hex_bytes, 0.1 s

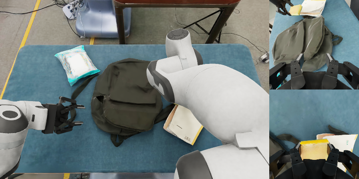R 210 754 334, 23 96 -15, 82 -27 -51, 55. L -228 659 169, 65 74 18, -13 34 -93, 51. Camera 851, -1 92 39, 100 1 0

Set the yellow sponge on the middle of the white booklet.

7AD87F81D8AD7F97ECB48800800800800800800657
